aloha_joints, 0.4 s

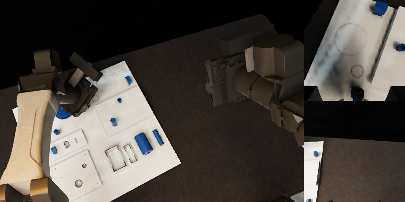R joints 1 71 70 -41 1 0, 333 -248 220, 74 0 -67, 0 -100 1, 73. L joints -14 140 125 -57 19 48, 498 97 28, 19 -39 -90, -91 -42 -1, 32. Camera 162 16 756, 34 -16 -93, -40 -92 1
[-0.252, 2.444, 2.180, -1.000, 0.333, 0.836, 0.43, 0.012, 1.240, 1.230, -0.718, 0.016, -0.001, 0.99]

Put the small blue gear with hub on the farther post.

[-0.259, 2.454, 2.175, -1.004, 0.332, 0.828, 0.43, 0.012, 1.240, 1.230, -0.718, 0.016, -0.001, 0.99]
